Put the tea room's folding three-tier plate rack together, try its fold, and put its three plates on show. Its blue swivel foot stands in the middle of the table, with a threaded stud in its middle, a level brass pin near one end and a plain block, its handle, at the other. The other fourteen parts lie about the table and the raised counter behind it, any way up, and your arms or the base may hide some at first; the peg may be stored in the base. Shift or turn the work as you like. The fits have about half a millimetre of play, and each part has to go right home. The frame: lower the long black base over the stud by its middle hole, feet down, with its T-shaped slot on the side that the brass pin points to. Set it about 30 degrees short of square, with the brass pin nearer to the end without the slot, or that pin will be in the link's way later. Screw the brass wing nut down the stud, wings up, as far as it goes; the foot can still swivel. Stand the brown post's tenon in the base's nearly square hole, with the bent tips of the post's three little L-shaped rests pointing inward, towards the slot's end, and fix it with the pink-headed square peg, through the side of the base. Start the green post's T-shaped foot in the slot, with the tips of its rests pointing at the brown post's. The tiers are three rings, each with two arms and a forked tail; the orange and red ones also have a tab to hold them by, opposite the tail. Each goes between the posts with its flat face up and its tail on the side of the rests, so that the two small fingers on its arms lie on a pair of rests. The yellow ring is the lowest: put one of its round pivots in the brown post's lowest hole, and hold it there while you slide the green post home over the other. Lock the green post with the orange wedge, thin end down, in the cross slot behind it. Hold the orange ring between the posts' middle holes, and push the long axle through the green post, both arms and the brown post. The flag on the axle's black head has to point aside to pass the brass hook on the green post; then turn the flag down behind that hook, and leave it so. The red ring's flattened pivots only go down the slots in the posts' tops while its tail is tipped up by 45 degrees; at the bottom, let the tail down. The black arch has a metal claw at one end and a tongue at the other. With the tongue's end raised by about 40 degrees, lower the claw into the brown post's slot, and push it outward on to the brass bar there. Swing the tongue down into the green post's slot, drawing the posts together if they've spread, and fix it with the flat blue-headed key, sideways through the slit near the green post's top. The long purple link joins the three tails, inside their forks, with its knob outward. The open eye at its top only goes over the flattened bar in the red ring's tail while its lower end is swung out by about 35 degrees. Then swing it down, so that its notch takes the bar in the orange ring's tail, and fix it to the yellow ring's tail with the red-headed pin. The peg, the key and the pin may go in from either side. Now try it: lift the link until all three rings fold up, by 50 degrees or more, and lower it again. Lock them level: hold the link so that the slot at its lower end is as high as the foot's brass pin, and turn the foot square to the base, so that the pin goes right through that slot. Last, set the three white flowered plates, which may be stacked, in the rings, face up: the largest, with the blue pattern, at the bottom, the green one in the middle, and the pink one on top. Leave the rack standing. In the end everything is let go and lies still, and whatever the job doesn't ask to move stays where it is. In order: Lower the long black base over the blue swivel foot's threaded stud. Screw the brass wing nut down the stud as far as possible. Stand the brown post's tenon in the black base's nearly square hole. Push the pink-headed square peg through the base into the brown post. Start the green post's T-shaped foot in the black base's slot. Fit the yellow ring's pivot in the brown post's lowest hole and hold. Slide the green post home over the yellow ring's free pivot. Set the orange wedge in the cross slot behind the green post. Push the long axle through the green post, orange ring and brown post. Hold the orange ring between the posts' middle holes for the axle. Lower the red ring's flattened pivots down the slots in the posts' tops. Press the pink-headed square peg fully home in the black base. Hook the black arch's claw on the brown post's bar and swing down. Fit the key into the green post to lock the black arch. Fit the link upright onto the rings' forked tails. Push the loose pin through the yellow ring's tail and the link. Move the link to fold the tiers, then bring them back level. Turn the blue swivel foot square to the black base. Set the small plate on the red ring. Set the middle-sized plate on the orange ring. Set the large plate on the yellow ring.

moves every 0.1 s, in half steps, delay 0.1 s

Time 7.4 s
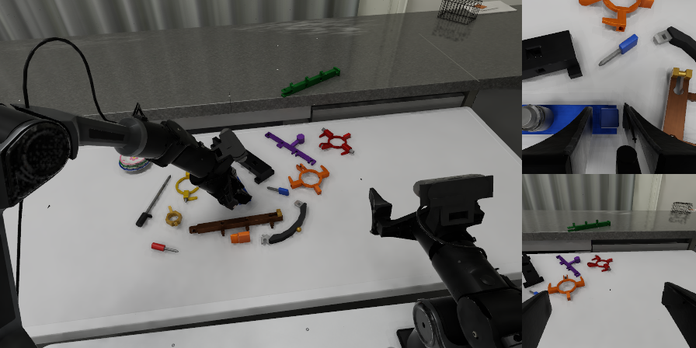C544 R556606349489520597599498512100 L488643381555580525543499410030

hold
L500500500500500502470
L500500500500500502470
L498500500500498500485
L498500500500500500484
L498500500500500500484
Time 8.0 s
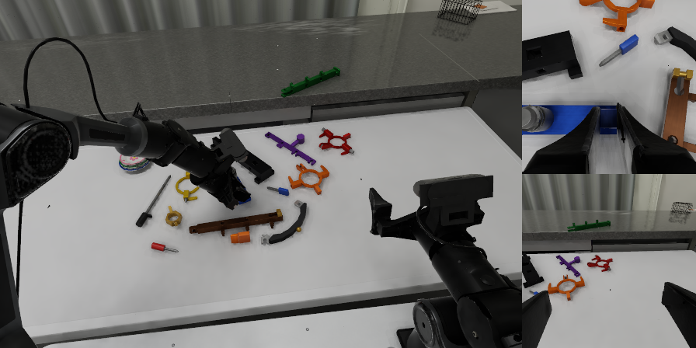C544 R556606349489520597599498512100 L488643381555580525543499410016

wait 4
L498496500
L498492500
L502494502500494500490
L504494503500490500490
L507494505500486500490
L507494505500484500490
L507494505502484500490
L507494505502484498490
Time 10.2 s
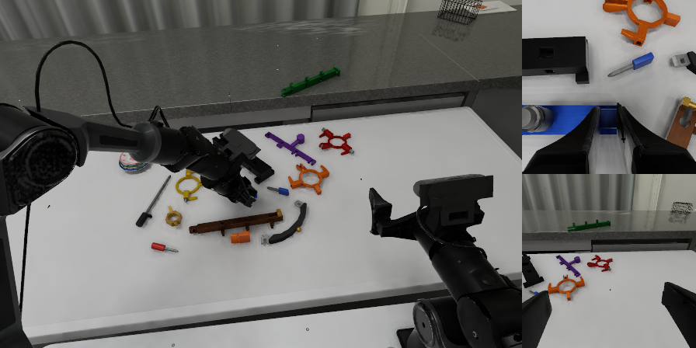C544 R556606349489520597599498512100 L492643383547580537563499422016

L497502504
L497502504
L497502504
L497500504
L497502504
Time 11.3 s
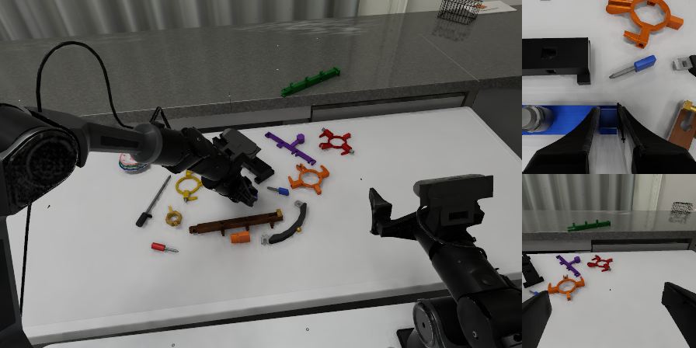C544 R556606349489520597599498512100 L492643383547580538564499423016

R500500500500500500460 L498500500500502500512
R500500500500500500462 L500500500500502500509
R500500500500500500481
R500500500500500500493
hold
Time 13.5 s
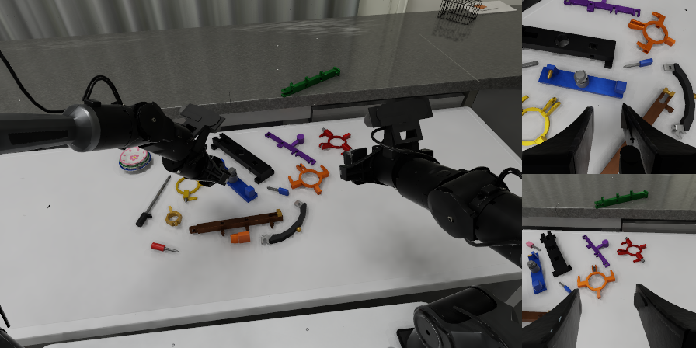C544 R539603366472551581595505530046 L476622376542579546579493439027

R429482529500482502500 L444482471499478496500
R418486533498478502500 L433482464498474496500
R435476529502484504500 L449488476500480498500
R436474537504486501500 L447488479500480498500
R432476547504484499500 L441486477500478498500
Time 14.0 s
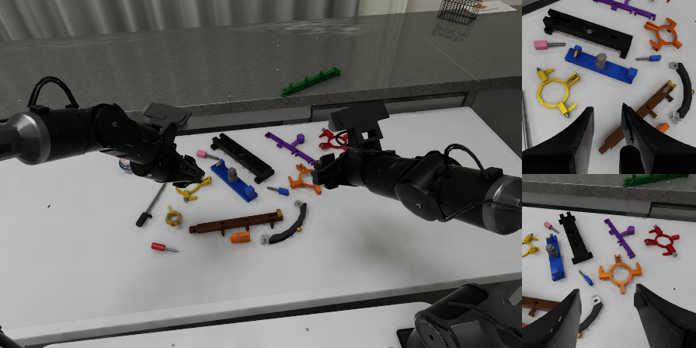C544 R527610369464559572591506540046 L466616369538577551586490451027

R420478555504480498500 L430482473500476500500
R439470544508486501500 L447492483500482500500
R444470552508486501500 L446492485502482502500
R443474562508486499500 L439490482502482504500
R437478571508484497500 L429484479503478506500
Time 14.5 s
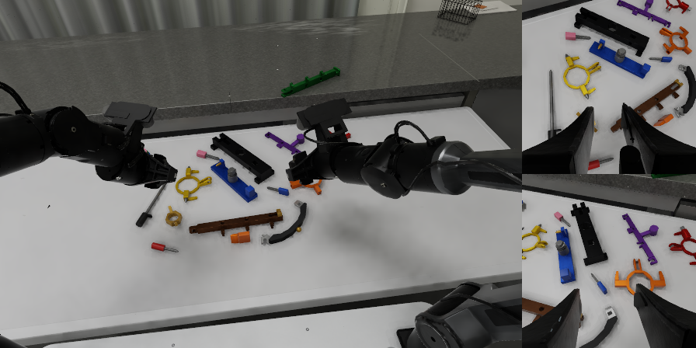C544 R517615377461564566588504548046 L455610364533576556592489462027

R451468555508486501500 L448494487501484506500
R455472556508486503500 L446496489501484506500
R454478564506486501500 L438492486501484508500
R451486575506486499500 L427486481503480510500
R468474563508492501500 L446496489501486508500
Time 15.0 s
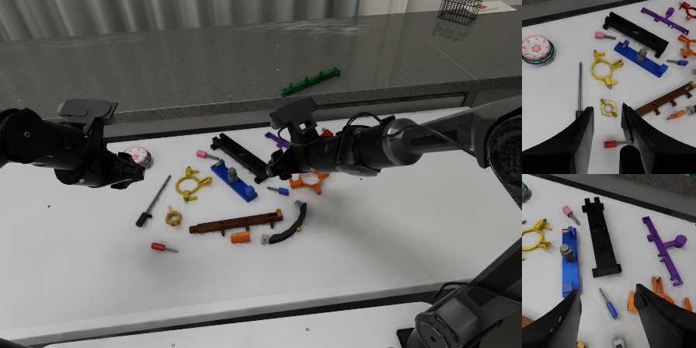C544 R507623386457568559581502558046 L443604359524575562596492473027

R473480560508496499500 L446496489499484510500
R476488566508496499500 L440494486500482512500
R477494572510496497500 L433490482502480512500
R484480565512500498500 L446494491501486510500
R491472558514502500500 L455498492499488510500
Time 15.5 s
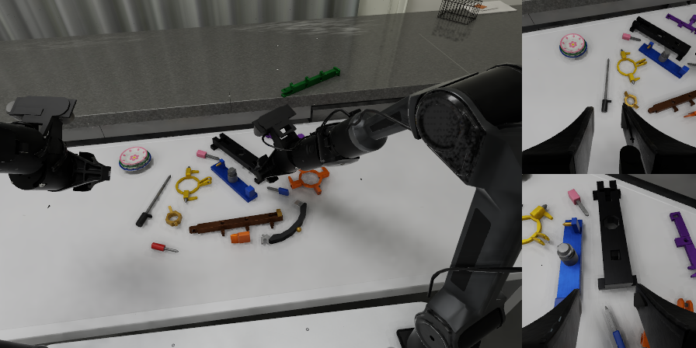C544 R500634393453574549575503566046 L431598354513573567599497484027

R495466553516504502500 L461502495497490510500
R497464551516504502500 L463500497497490510500
R498458551517506504500 L466500500499490510500
R498452549517506504500 L471500506499490508500
R498450545517506504500 L473500510499492508500
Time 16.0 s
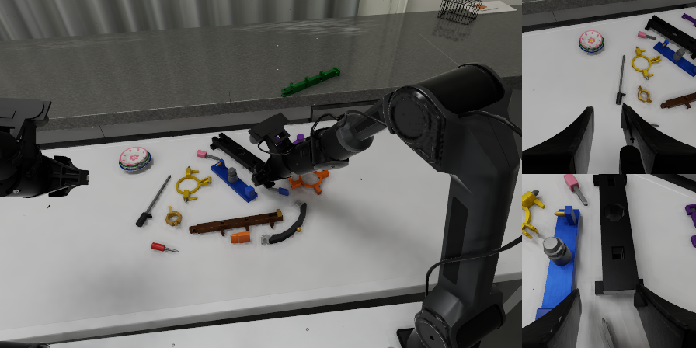C544 R498640396452575547573504569046 L424595349505573568600501491027

R499456542514508502500 L475502511499492508500
R501460540512508502500 L477502511499494508500
R501460540512508502500 L477502511499494506500
R501456538512506502500 L477502511499494506500
R499440540517506504500 L484504514499496506500
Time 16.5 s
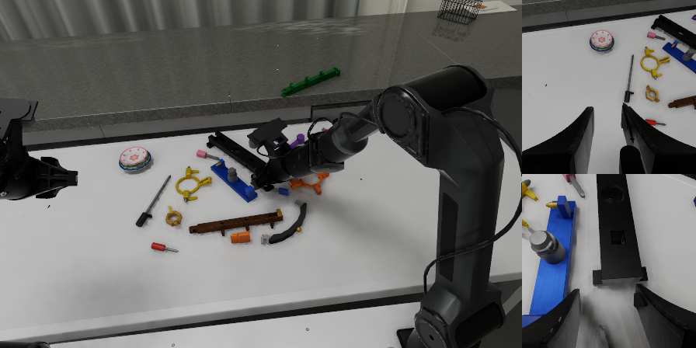C544 R498645396453576545572504569046 L421594347501573568600503495027

R497430543519506506500 L490506519
R499426540519506506500 L493508521
R499426540519508506500 L491508521
R499426540517508506500 L491510521
R499426540519508506500 L491510521
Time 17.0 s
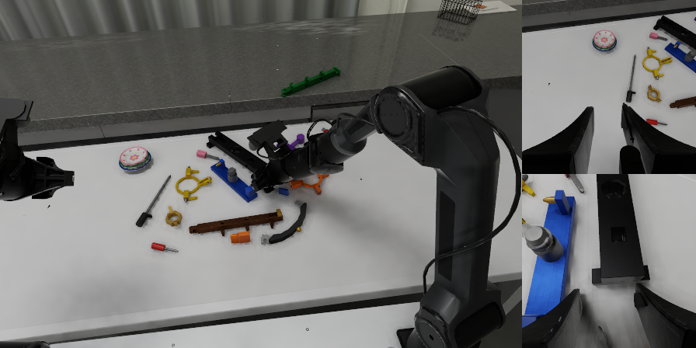C544 R497646397453576545572504569046 L420593346500573568600503496027

R500434534517508504500 L492506519
R501450524512506502500 L496502517
R502470514506502501500 L498500512
R502490504 L499500506
hold
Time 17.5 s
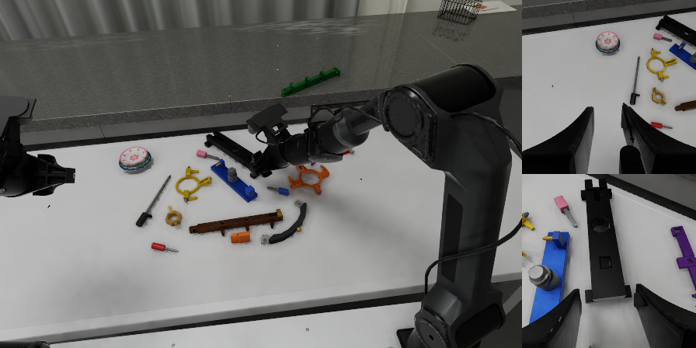C544 R497637402453572551574500567046 L419594348498573568600505497027

hold
hold
hold
R503462477504502501522
R504420455510502503522
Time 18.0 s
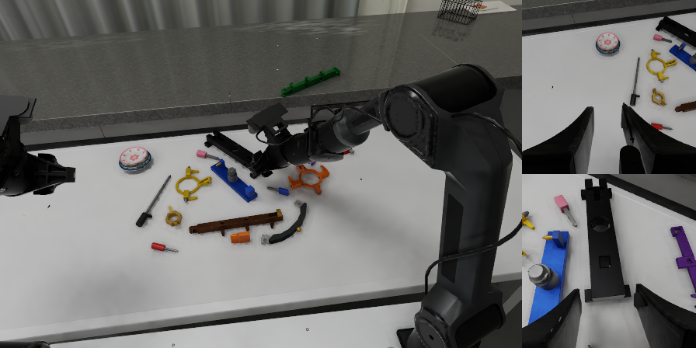C544 R498636402453571552574500567058 L419594349498573569600505497027

R510398434513504504510
R512396424513504506500
R509442444506502503500
R504486469
R500516486
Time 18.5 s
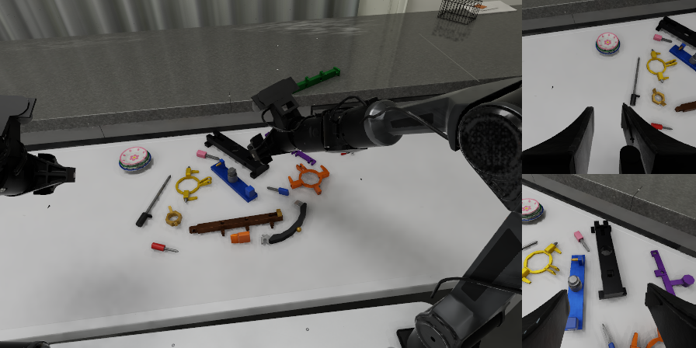C544 R500615393451562561576497565068 L419594349498573569600505497027

R501526490495500495500
R501524492495500495500
R501522494496500497500
R501518496
R499514496
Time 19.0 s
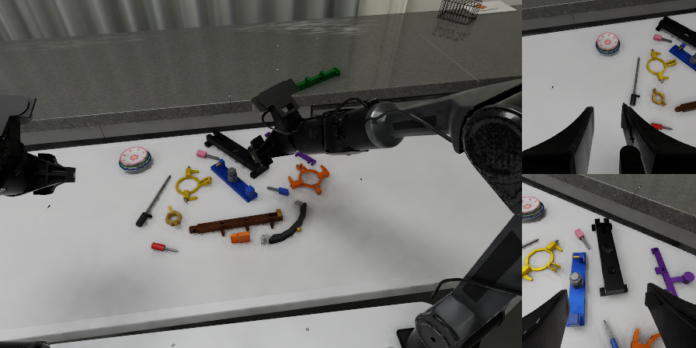C544 R500616391452563560577497564068 L419594349498573569600505497027

R500510498
R500510500
R500508500
R500506500
hold
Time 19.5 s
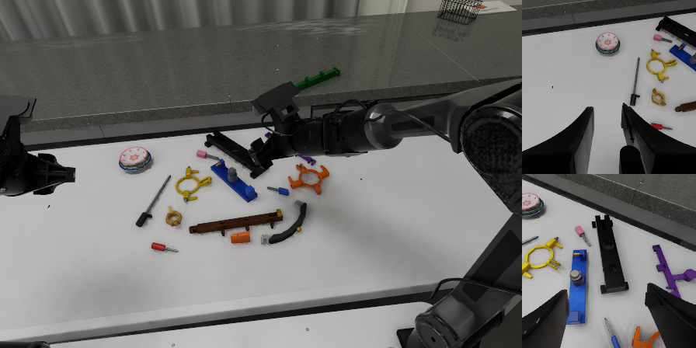C544 R500617391452564560576497564068 L419594349498573569600505497027

hold
hold
R482520514499492504478
R465540529499486510478
R458540534500484512490
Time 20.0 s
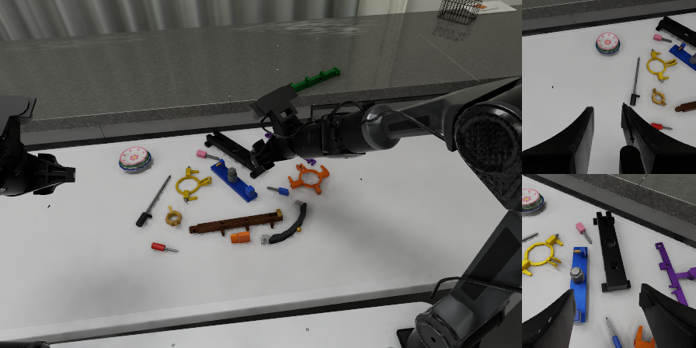C544 R499620391451565558575498566051 L419594349498573569600505497027

R462528551508488517500
R466516563515492522500
R470508564519494522500
R478492549518496518500
R485486538516498516500
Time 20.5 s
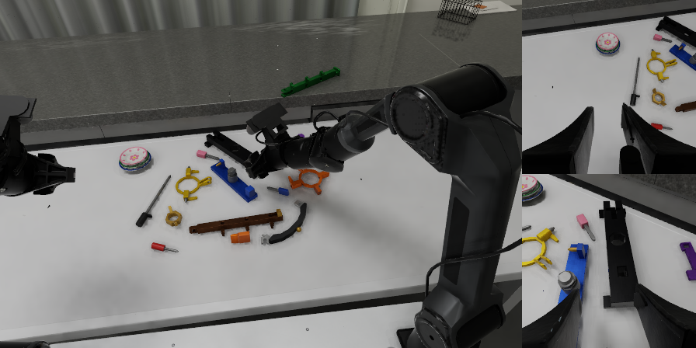C544 R493635400444562554570502571046 L419594349498573569600505497027

R486484534516498516500
R488484534518500516500
R490480532518500514500
R490472530518500514500
R491472527516500514500
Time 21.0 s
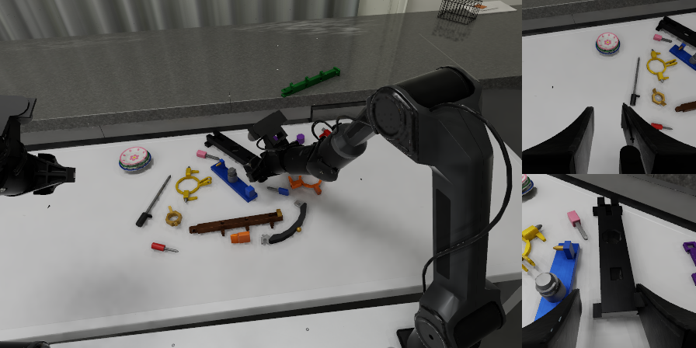C544 R493639404442559557570500571046 L419594349498573569600505497027

R493476525514500514500
R495480523512500513500
R495484523511502511500
R493470521514500512500
R488456520514500514500
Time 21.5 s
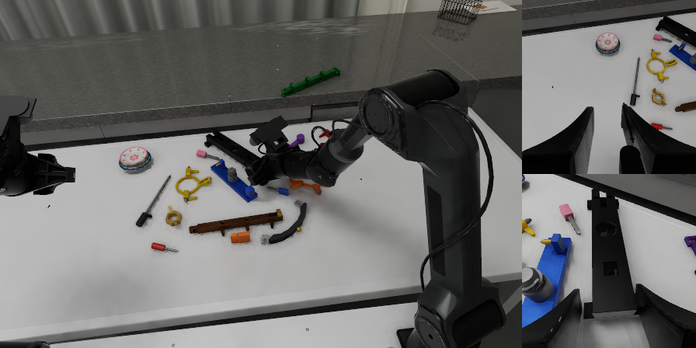C544 R494644405443558558571500571046 L419594349498573569600505497027

R488452518514500514500
R488452518514500512500
R488452518514498512500
R488452516512498513500
R490458513511498511500
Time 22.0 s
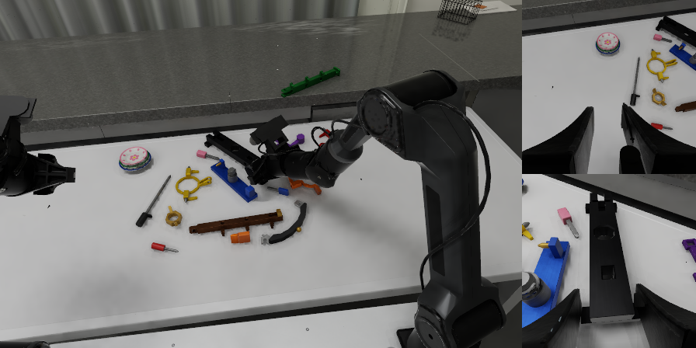C544 R493642406442556559571500570046 L419594349498573569600505497027

R493468509509498507500
R497478504507498505500
R498484502
R498490500
R500496500
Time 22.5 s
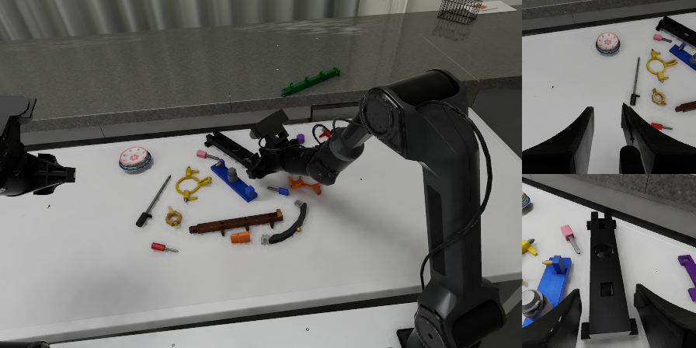C544 R492639408439552561571500571046 L419594349498573569600505497027

hold
hold
hold
R497464494502498500522
R494430487504496501522
R497408476504496501510
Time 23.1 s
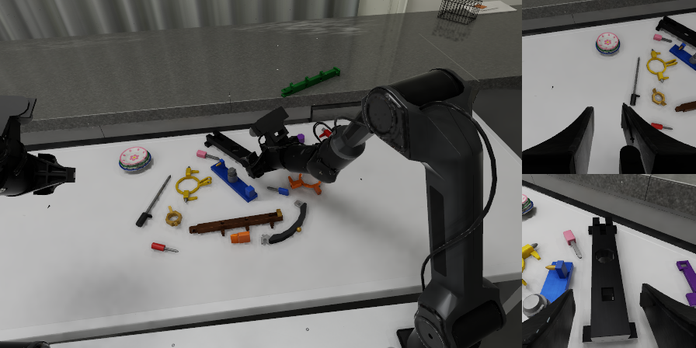C544 R492635407438550561570499572063 L419594349498573569600505497027

R498408468502496500500
R503430449492502497500
R511454432483506494500
R509490444483506494500
R506514469487506494500
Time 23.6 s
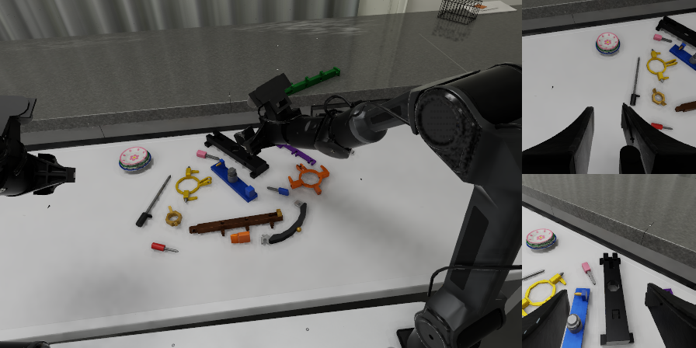C544 R492613401437546562569498572068 L419594349498573569600505497027

R504528487489504493500
R505532493489504493500
R505530495489504495500
R503528496491502495500
R503524496494502497500
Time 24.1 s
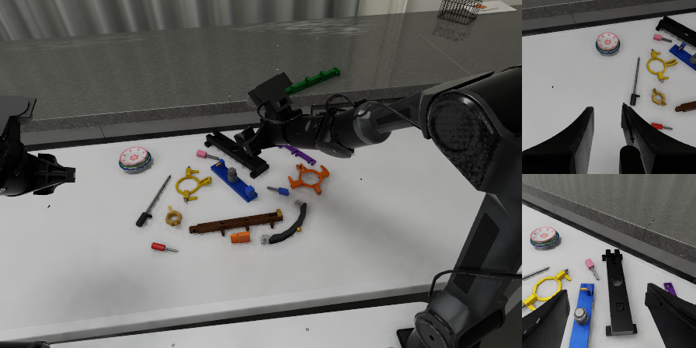C544 R492613399438549562570499571068 L419594349498573569600505497027

R501520496496502497500
R500516498
R500510500
R502508502
R500506502
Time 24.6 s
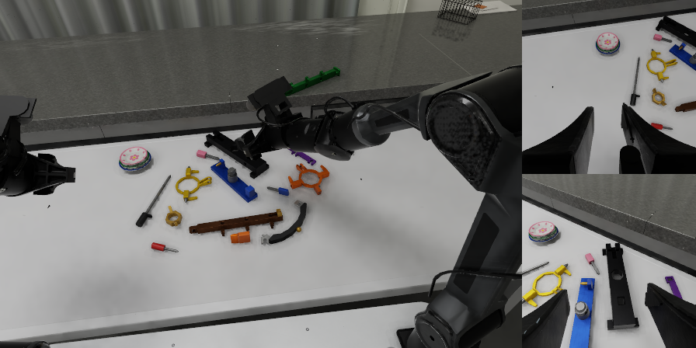C544 R493615398439551561571500571068 L419594349498573569600505497027

hold
hold
hold
hold
R498524516500498500478
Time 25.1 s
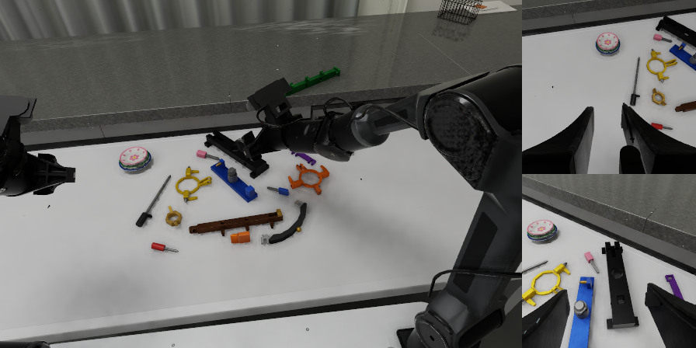C544 R493616398440551561571500570068 L419594349498573569600505497027

R496548533498498502478
R494542533500498502490
R497536539
R497528539507500505500
R497526539507500507500
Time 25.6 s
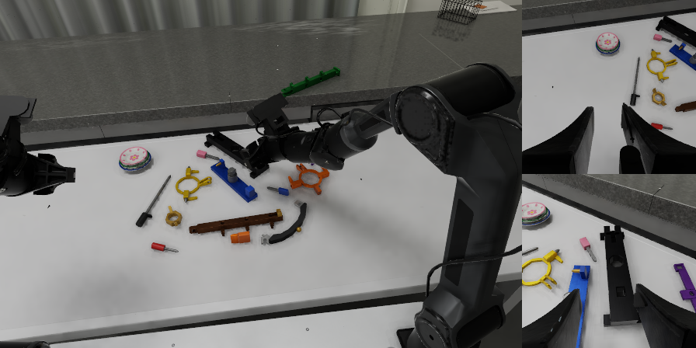C544 R492629402440555558570501571046 L419594349498573569600505497027

R498510531507500505500
R499502524507500505500
R499498522509500505500
R499500522509502507500
R499498520509502505500
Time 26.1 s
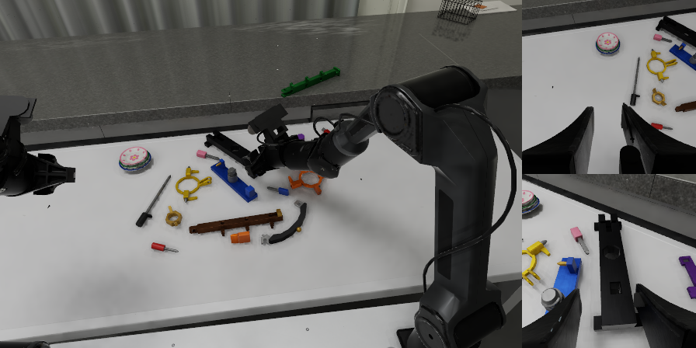C544 R492635404440555558570501571046 L419594349498573569600505497027

R499494520509502505500
R498490518509500505500
R498488518509500507500
R498488518509500507500
R498484516507500507500
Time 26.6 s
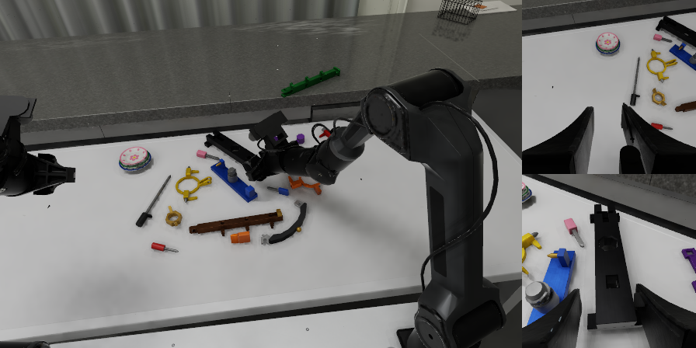C544 R492640406440555559571501571046 L419594349498573569600505497027

R498478516507500507500
R498474514509500505500
R498472514509500505500
R496472513509498505500
R496472513507498505500
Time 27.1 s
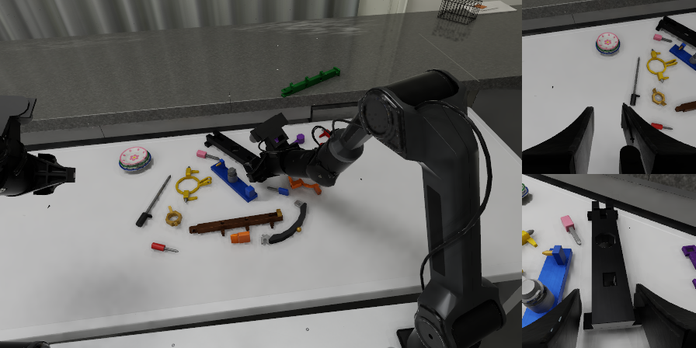C544 R493641406440554559571501571046 L419594349498573569600505497027

R497476510507500505500
R499482504504500503500
R498488500
R500492502
R500492500
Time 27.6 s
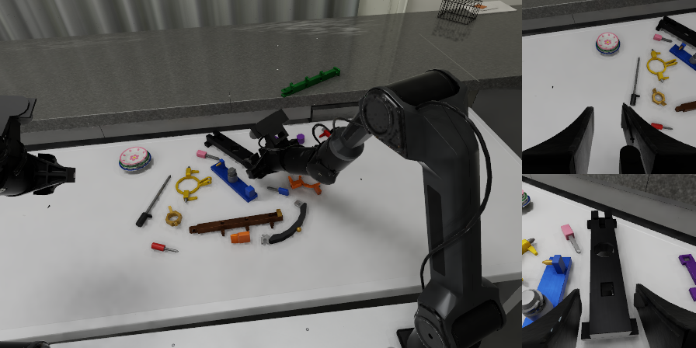C544 R492639408439552560571501571046 L419594349498573569600505497027

R500492500
R500494500
hold
hold
hold
R504470487495502507522
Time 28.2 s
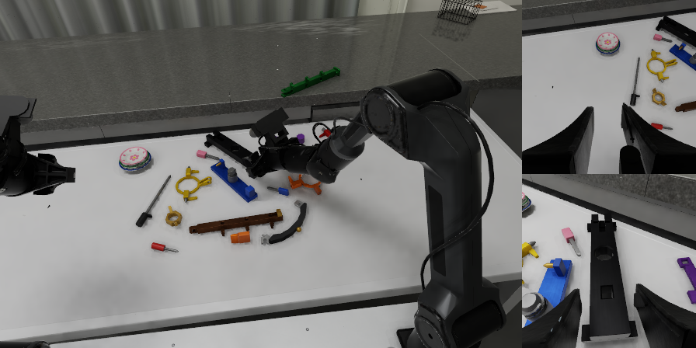C544 R492638408439552560571500571046 L419594349498573569600505497027

R507438473490504513522
R507420459489504511510
R506422451489502506500
R502434449497498492500
R498444450502494482500
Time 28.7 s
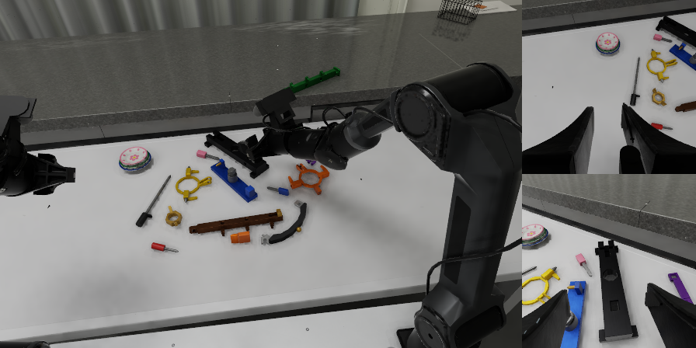C544 R493621404437547562572507569068 L419594349498573569600505497027

R497476464502494482500
R501504480498498486500
R503524492495500491500
R503528496493502493500
R503528494493502493500
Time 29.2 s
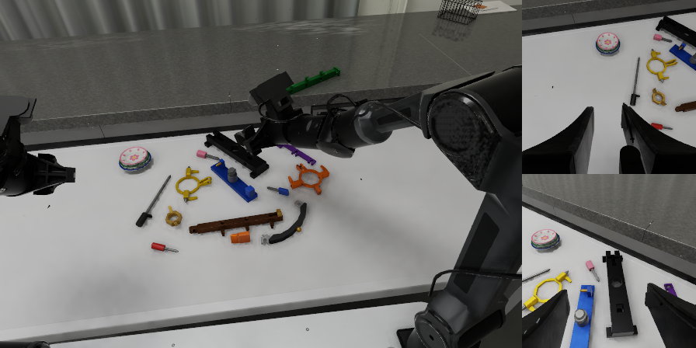C544 R492612399437548562570500571068 L419594349498573569600505497027

R503528494493500493500
R501524496493500495500
R502516498
R500512500
R500510500
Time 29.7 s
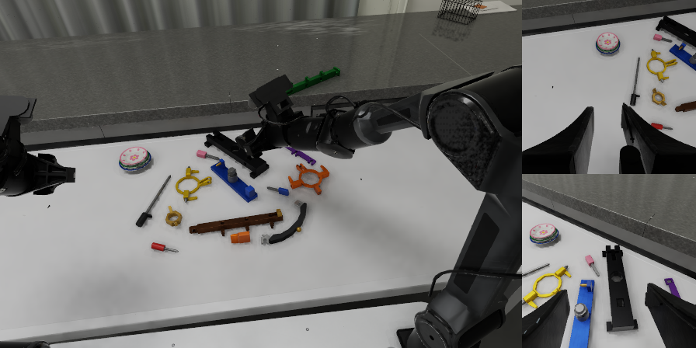C544 R493614398439550561570500571068 L419594349498573569600505497027

R500510500
R500506500
hold
hold
hold
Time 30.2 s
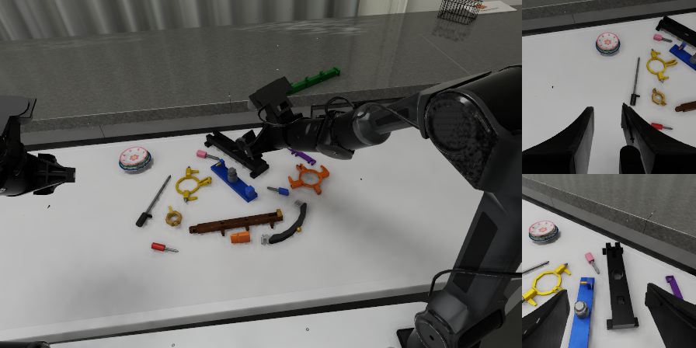C544 R493615398439551560570500571068 L419594349498573569600505497027

R498524516500500500479
R494550533500500500479
R494544533502500502490
R495534539504500503500
R497526541509502505500
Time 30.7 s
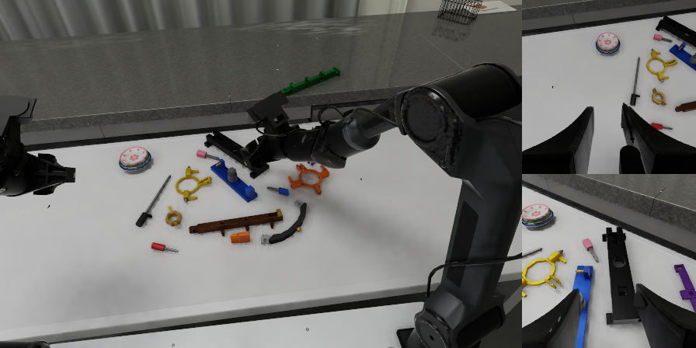C544 R492626400440555558570501572047 L419594349498573569600505497027

R497522541509502507500
R498508531509502505500
R499500526509502507500
R499496524509502507500
R501496524509502507500
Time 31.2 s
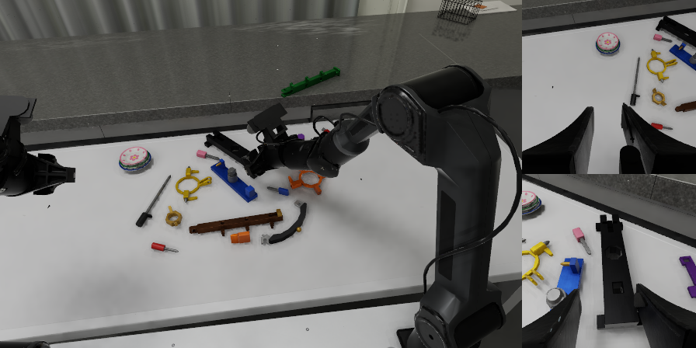C544 R492635404440555558570502571047 L419594349498573569600505497027

R501494522511502505500
R501490522511502507500
R499488522511502507500
R499486522509502507500
R501486522509502507500
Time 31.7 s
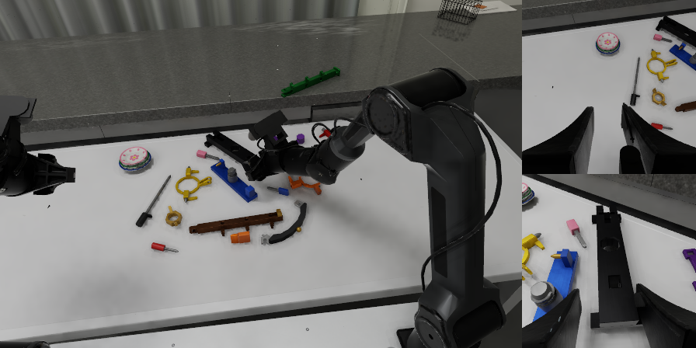C544 R492639405440555558570501571047 L419594349498573569600505497027

R500486518509502505500
R500480516509500505500
R500472516509500505500
R498470516509500507500
R498470514511500507500
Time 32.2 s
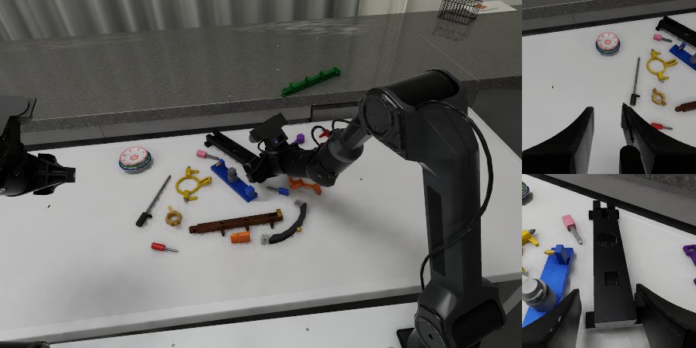C544 R492641406441555559571501571047 L419594349498573569600505497027

R498470512509500505500
R497474510509500505500
R499480508506500503500
R499484506
R501488504
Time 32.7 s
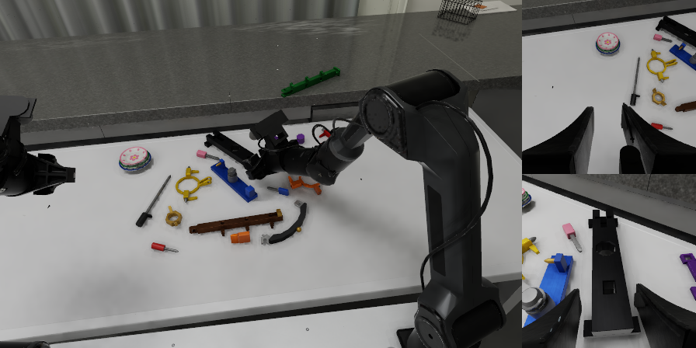C544 R492639407439552560570500571047 L419594349498573569600505497027

R500492502
R500494502
R500496500
hold
hold
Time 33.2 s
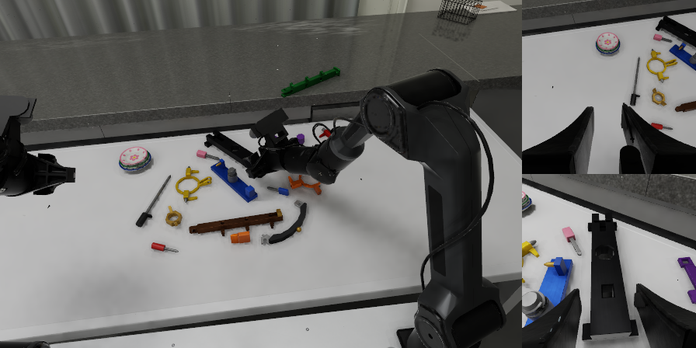C544 R492638408439551561570500571047 L419594349498573569600505497027

hold
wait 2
R489510509
R482520516
R476526519
R477534513
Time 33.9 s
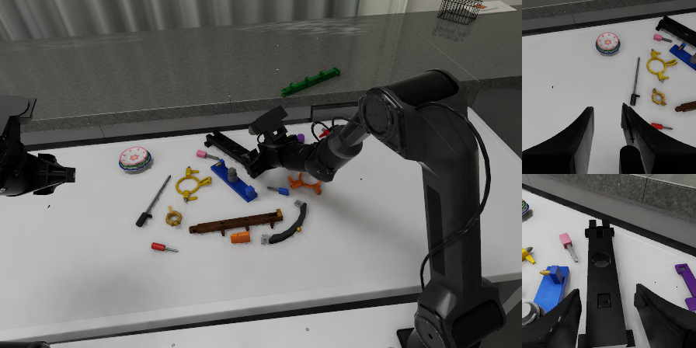C544 R491638411439550562571500570047 L419594349498573569600505497027

R477532509
R479528507
R482530504
R484532502494498497500
R484536500494498497500
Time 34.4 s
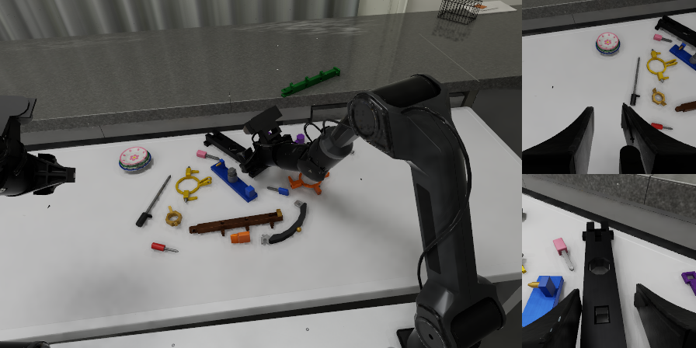C544 R488639414439548563571500570047 L419594349498573569600505497027

R486538500494498497500
R491538495493498495500
R495538491491498493500
R496538488491500493500
R496538486491500493500
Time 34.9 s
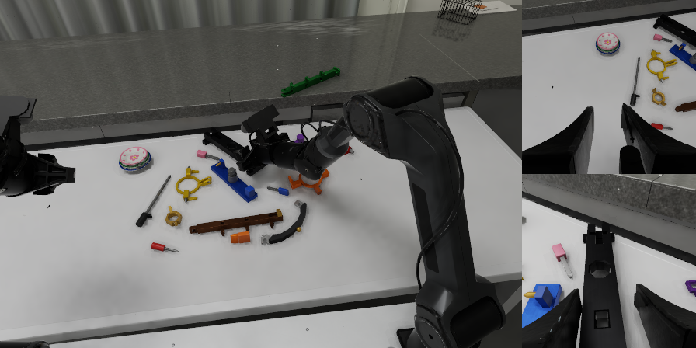C544 R486639416438547563571500570047 L419594349498573569600505497027

R496538486491498493500
R498538486491498493500
R498536486491498493500
R498534488493498493500
R500532488493498493500
